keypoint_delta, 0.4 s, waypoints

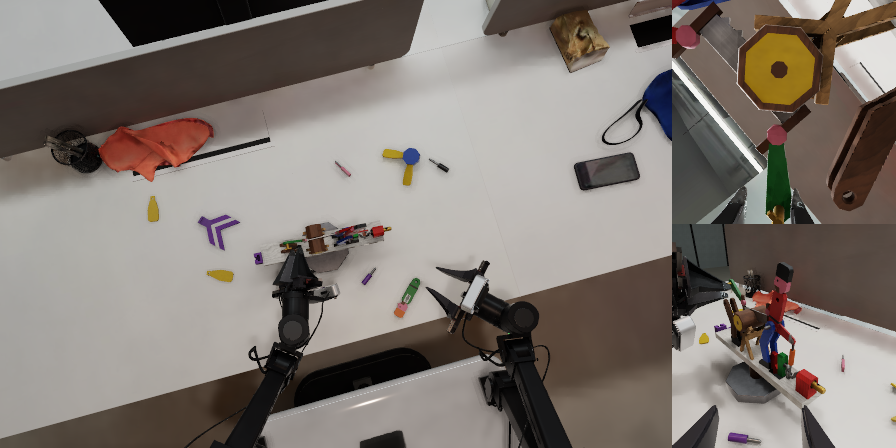R 218 1149 65, -87 6 48, 48 0 87, 46. L -88 1157 121, -1 17 99, -64 76 -13, 24. Camera 1353, 0 99 16, 100 0 0

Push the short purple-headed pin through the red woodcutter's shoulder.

R500500500498500496502500504 L500497486496505498501498500
